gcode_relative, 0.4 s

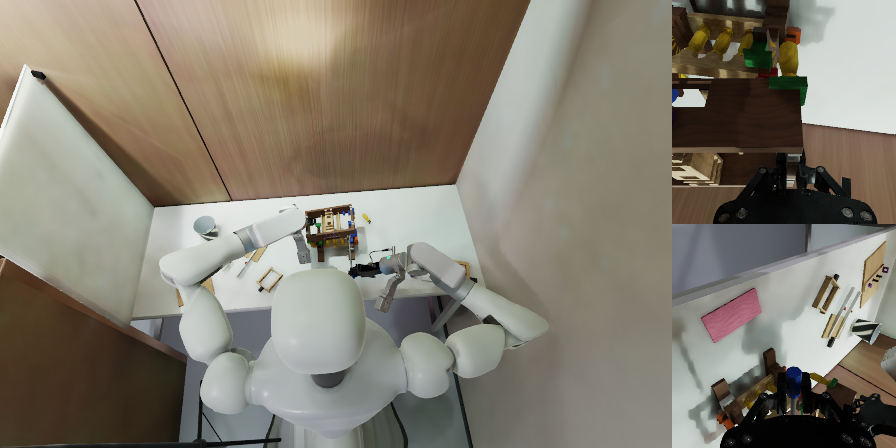R 344 -97 183, 18 70 -69, 1 70 71, 13. L 559 55 185, 50 -13 -86, 0 99 -15, 8. Camera -136 -29 1298, 52 -2 -85, -7 -100 -3

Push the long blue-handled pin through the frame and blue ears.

T1 G91 G1 X-1.9 Y-7.1 Z-37.4 A4.6 B0.1 C-0.1 S0.0
T2 G91 G1 X0.1 Y-3.3 Z-13.1 A0.0 B0.0 C0.0 S0.0
